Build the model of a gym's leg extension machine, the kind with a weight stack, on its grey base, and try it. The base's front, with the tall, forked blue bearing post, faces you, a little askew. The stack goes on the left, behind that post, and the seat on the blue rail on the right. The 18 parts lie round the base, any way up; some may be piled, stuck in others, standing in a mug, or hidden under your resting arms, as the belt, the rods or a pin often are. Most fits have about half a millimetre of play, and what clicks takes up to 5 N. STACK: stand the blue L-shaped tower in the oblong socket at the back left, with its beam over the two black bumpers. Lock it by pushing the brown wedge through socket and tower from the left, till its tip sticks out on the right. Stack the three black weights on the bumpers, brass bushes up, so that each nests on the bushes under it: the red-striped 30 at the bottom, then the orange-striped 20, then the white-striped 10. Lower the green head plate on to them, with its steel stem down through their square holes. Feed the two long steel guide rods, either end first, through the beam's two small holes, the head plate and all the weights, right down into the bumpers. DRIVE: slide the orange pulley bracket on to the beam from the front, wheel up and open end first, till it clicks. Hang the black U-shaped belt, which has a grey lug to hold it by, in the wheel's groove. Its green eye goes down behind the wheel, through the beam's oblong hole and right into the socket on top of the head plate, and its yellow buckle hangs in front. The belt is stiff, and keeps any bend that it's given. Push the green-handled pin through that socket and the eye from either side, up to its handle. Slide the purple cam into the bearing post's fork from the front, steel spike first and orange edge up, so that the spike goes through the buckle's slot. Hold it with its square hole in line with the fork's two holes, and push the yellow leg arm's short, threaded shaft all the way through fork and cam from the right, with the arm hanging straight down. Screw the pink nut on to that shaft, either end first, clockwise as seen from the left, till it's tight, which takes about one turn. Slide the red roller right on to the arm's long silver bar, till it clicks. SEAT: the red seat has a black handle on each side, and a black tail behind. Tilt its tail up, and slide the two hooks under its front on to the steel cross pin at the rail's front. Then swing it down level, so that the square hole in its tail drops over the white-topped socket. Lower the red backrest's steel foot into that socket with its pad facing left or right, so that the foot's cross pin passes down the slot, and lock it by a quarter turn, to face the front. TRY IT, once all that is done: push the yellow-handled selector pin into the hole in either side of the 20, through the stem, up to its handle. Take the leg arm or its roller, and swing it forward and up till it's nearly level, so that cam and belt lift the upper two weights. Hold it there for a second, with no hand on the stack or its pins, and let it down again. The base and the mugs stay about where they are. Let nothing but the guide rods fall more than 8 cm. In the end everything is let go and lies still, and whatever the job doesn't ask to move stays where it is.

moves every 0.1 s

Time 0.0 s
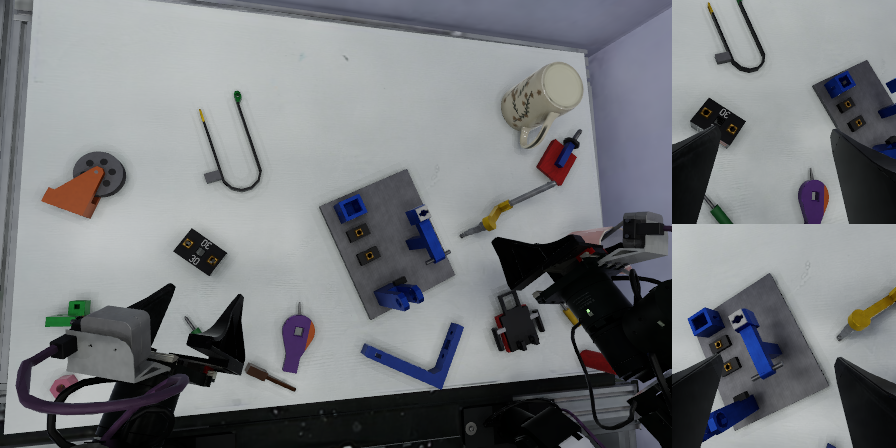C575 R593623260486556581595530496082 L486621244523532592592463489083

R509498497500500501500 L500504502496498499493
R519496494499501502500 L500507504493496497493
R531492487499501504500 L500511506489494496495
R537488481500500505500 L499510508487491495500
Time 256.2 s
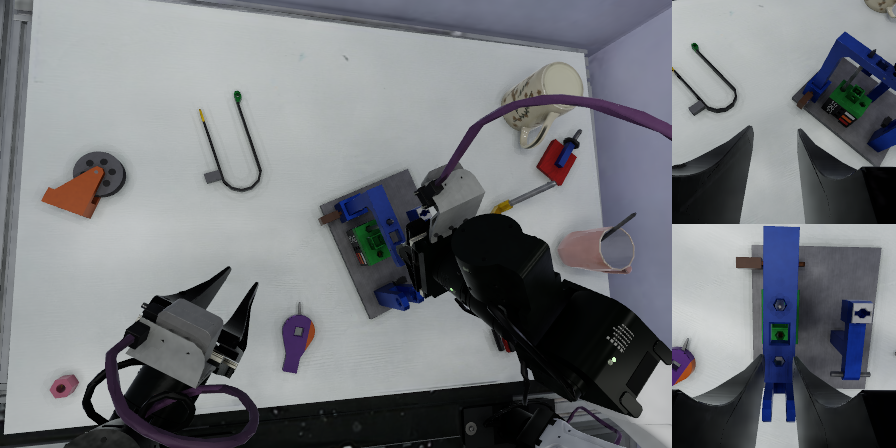C575 R552629259475581553591500542022 L497615248546520586588481457032

R518490507509503496516
R530490514511507494512
R541491519512511493500
R544493521512512493500
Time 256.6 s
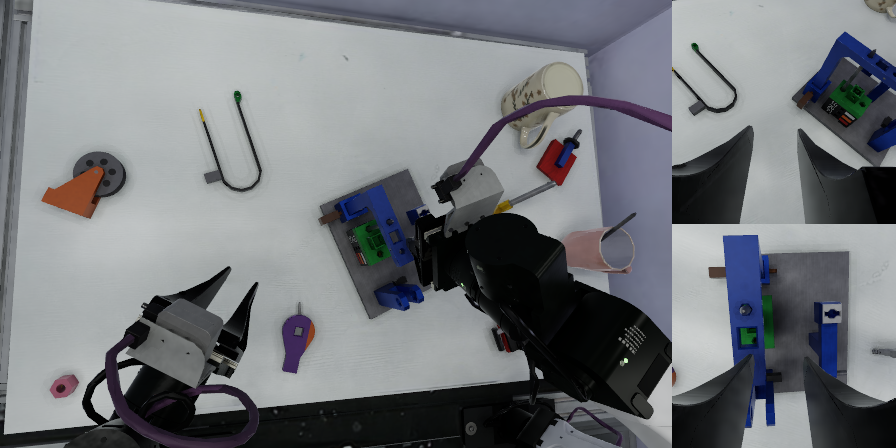C575 R559627263483578561593493535036 L497615248546520586588481457032

R546497522511514493500
R546500521510514493500
R544500520509514494500
R546500519509515494500
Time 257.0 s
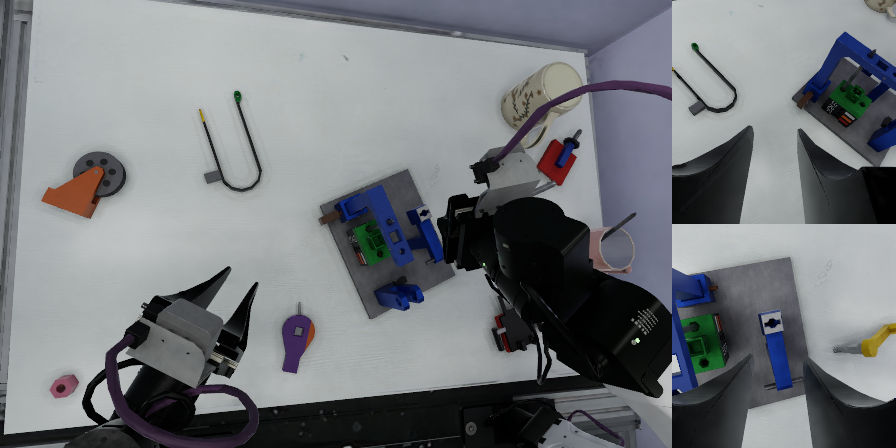C575 R572628270498574567597485520036 L497615248546520586588481457032

R547500517509516493500
R545500515508516494500
R547501513507517494500
R549502512507518494500
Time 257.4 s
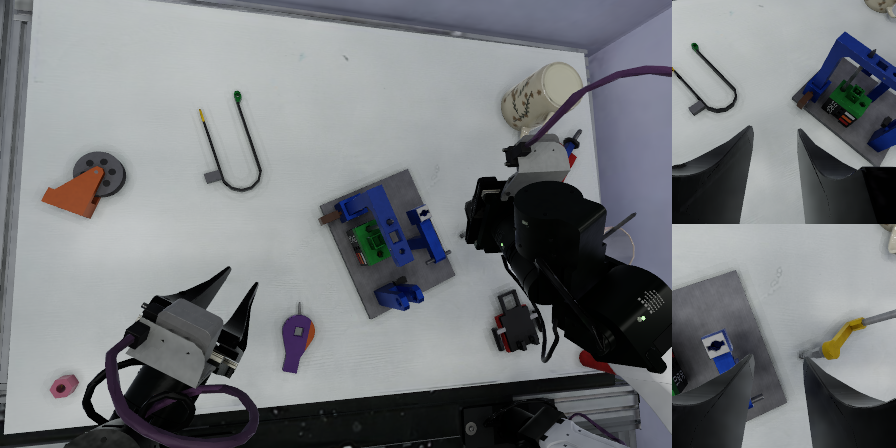C575 R584629275513570570597478504036 L497615248546520586588481457032

R548502510507517494500
R549502507507518494500
R549501506508518494500
R547500504508517494500
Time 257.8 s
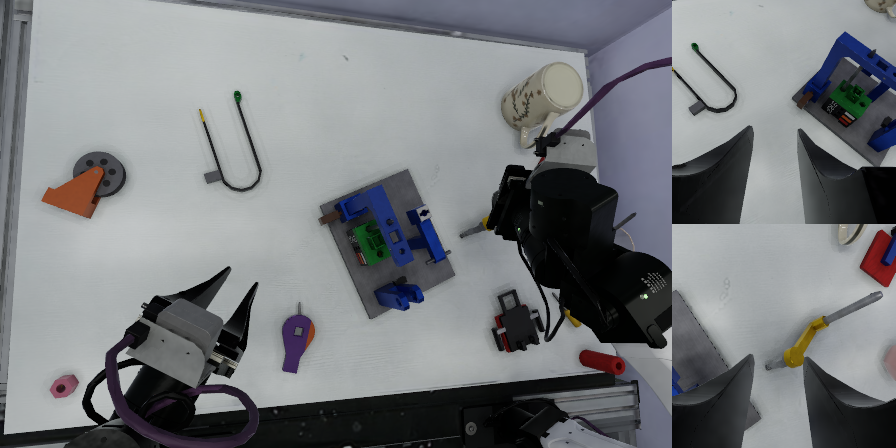C575 R598631279529566569595472487036 L497615248546520586588481457032

R549500502508518494500
R550499500507519493500
R548499498507518494500
R550500495507518493500
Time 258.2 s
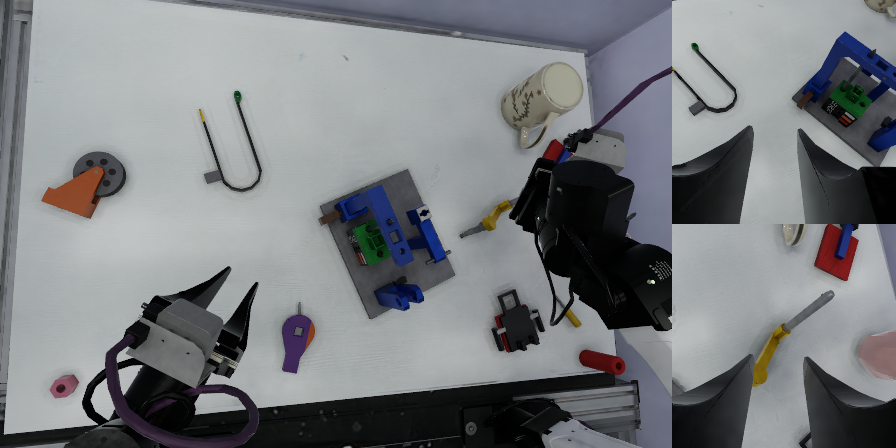C575 R612632280544561566590468470036 L497615248546520586588481457032

R551501493507518492500
R547500492506517492500
R548498490507518492500
R549498488507519492500
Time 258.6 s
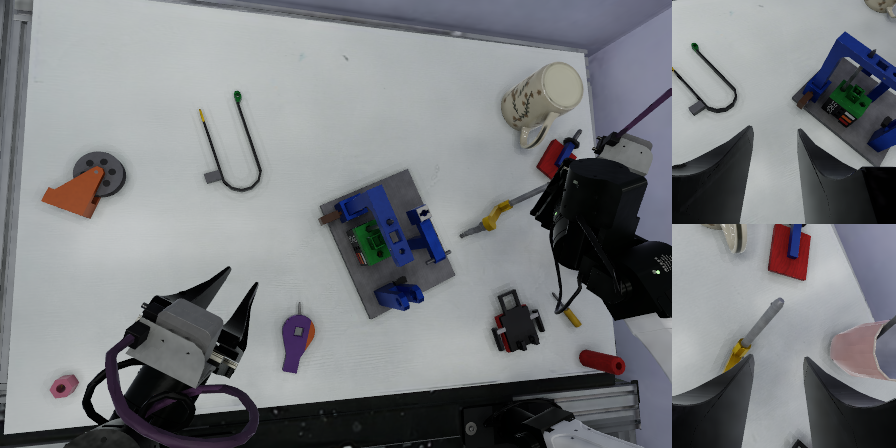C575 R625634280558555560581463454036 L497615248546520586588481457032

R546499486506518492500
R547498483506519491500
R546498482506519491500
R544499480505518491500
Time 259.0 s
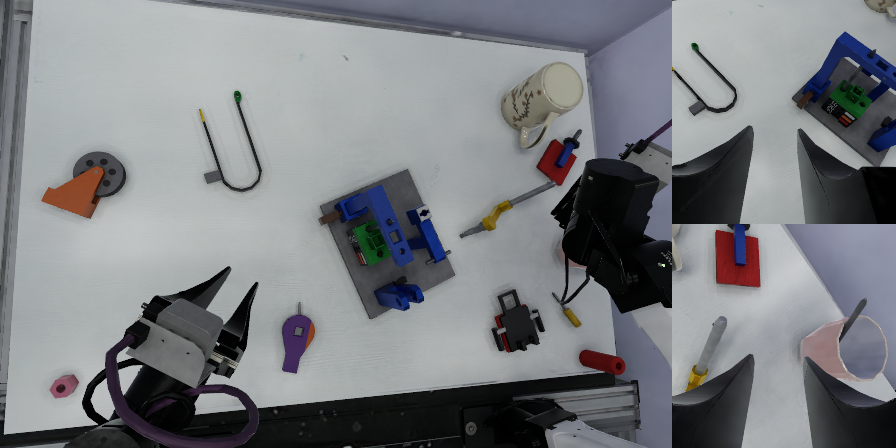C575 R639634277571549550569460440036 L497615248546520586588481457032

R540498480505516492500
R533497481504514492500
R527497482504511493500
R522496484504510494500
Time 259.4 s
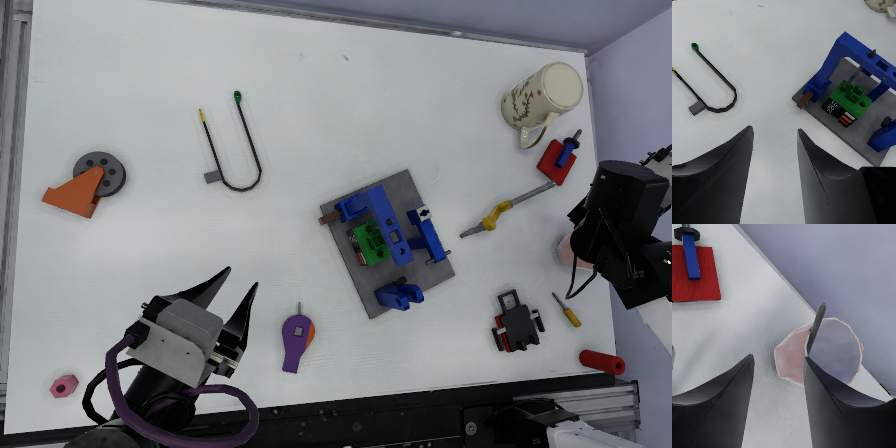C575 R648635274580543542559458431036 L497615248546520586588481457032

R519498484503509495500
R516497486503507495500
R514498486502506496500
R513499486501506496500
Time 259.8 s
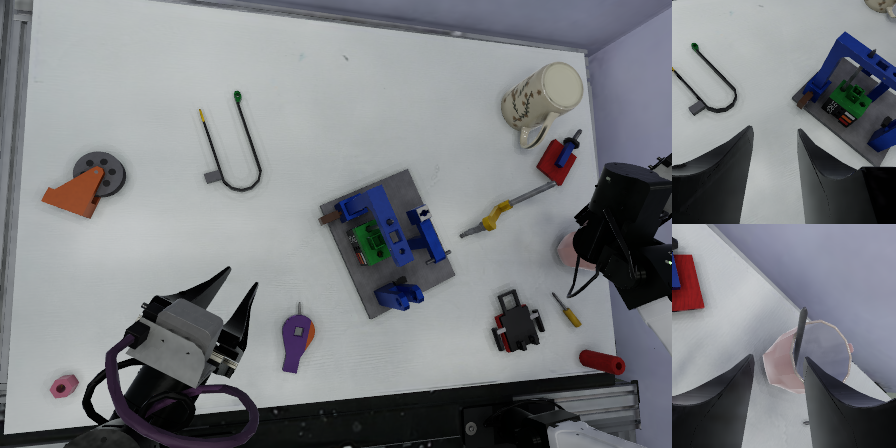C575 R651635272583541539555458427036 L497615248546520586588481457032

R513498486501506496500
R513498486501506496500
R512499486501505496500
R509500487501504496500
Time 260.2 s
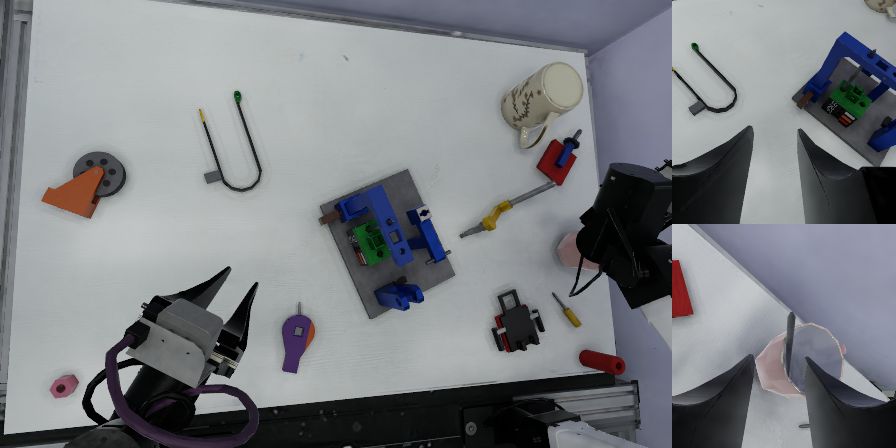C575 R654634271585539536551458425036 L497615248546520586588481457032

R507500488501503497500
R505498490501503497500
R505498490500503497500
R505498490500502497500
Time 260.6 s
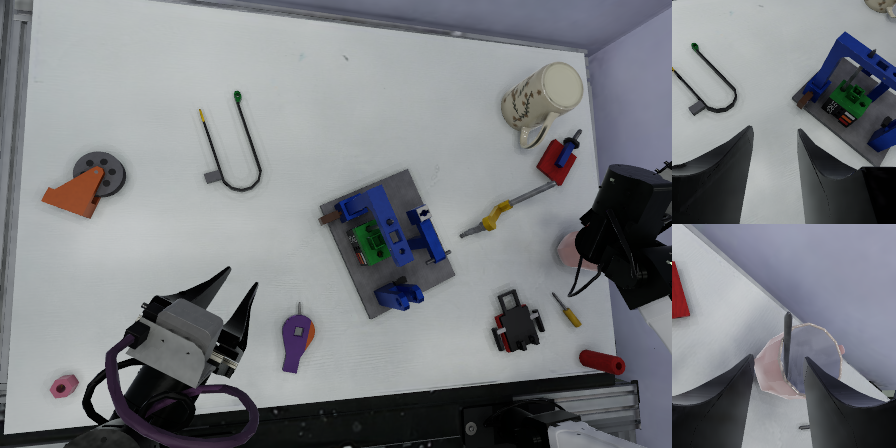C575 R654634271585538536550458425036 L497615248546520586588481457032

R504498490500502498500
R504498491
R503498495
R502500497
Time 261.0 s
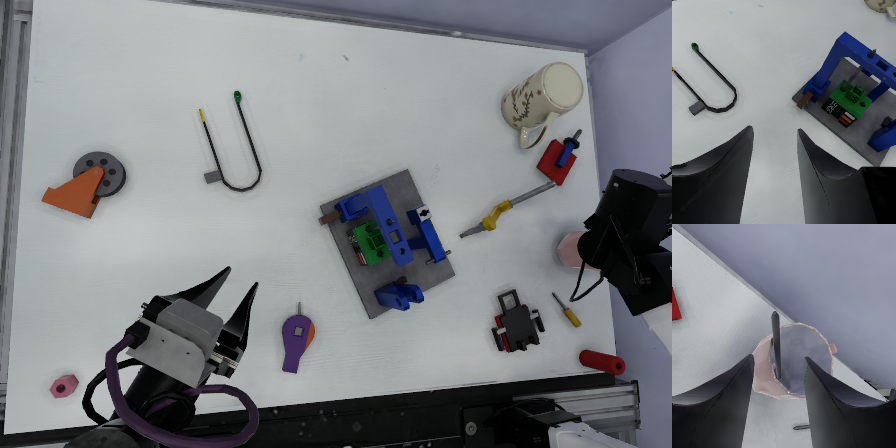C575 R655633269586536535549458423036 L497615248546520586588481457032

R500503498
R499503499
R499502500
hold
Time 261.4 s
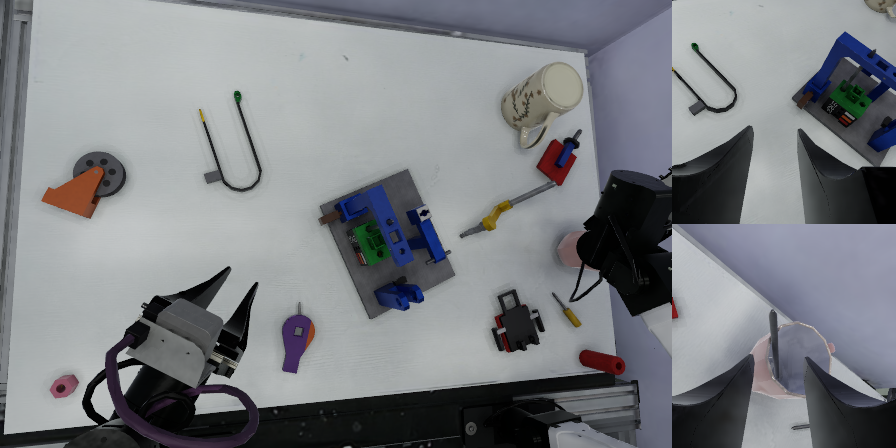C575 R656634269587536534548457423036 L497615248546520586588481457032

hold
R505505503
R510510506
R515513508
R515514510
R511513511
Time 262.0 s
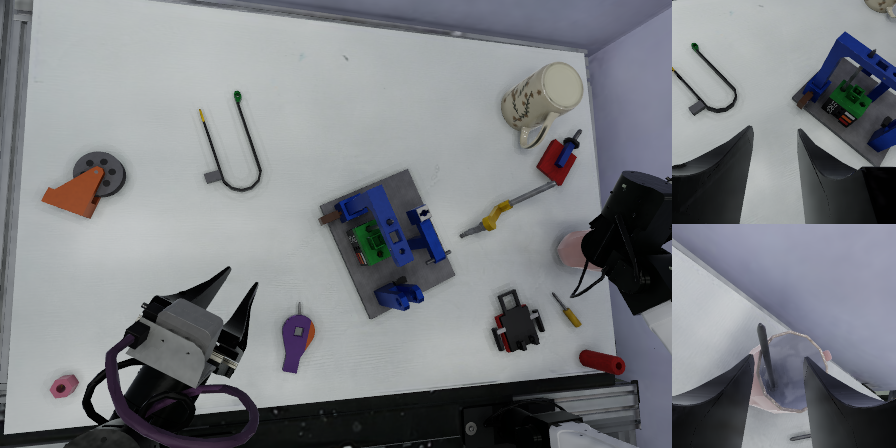C575 R661635268588535532545458421036 L497615248546520586588481457032

R507514513498496501500
R505514513498496502500
R505514512498496502500
R504513511498496502500
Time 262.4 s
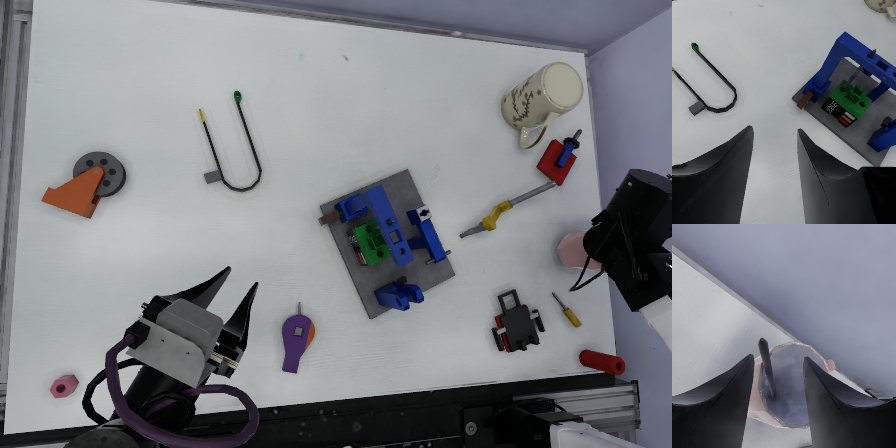C575 R663637270588534532545458421036 L497615248546520586588481457032

R505513510498496502500
R505513511498496502500
R503513510498496502500
R501512509498496502500
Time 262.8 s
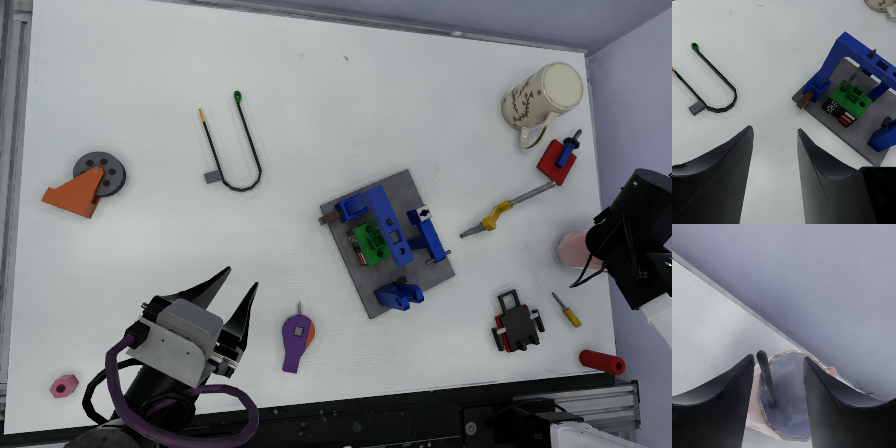C575 R665638271588534532545458421036 L497615248546520586588481457032

R498511508497496502500
R498510508498496502500
R498510508498496502500
R498509508498496502500
